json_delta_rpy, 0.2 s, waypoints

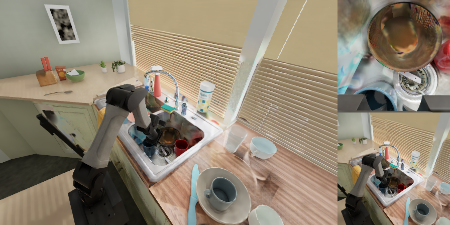R 380 184 -99, 47 20 -86, 38 -93 -1, 28. Camera 47 -316 611, 53 60 -59, 77 -64 5

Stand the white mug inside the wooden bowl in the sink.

{"arm": {"position": {"x": -12.9, "y": -12.9, "z": 79.0}, "rotation": {"roll": 0.0, "pitch": 0.0, "yaw": -1.0}, "grip": 0.38}}
